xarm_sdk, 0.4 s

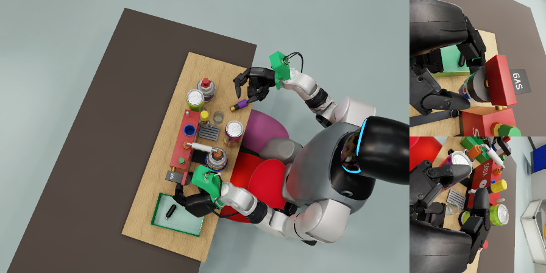R 280 -135 212, 20 98 -8, 98 -21 -1, 24, tips 4 70 132, 2 103 125, -42 41 60. L 358 148 127, 62 -50 -61, -63 -77 0, 23, tips 5 -70 129, 1 -102 125, -42 -41 59. Camera 259 236 1110, 9 -24 -97, -93 -36 0
right.set_servo_cartesian([279.8, -135.5, 212.4, -173.9, -85.3, 72.1])
right.set_gripper_position(219)
right.move_thumb(4.2, 69.7, 131.8)
right.move_index(2.0, 103.0, 125.1)
right.move_middle(-42.2, 41.3, 59.8)
left.set_servo_cartesian([357.8, 148.2, 126.9, -179.9, -52.6, -39.4])
left.set_gripper_position(211)
left.move_thumb(4.8, -70.1, 129.0)
left.move_index(1.0, -101.9, 124.9)
left.move_middle(-42.4, -40.7, 59.1)

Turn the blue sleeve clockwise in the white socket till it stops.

right.set_servo_cartesian([279.8, -135.4, 212.5, -173.2, -85.2, 71.3])
right.set_gripper_position(280)
right.move_thumb(4.4, 70.5, 131.5)
right.move_index(2.3, 102.2, 124.8)
left.set_servo_cartesian([358.5, 148.4, 126.9, -179.7, -52.6, -47.8])
left.set_gripper_position(0)
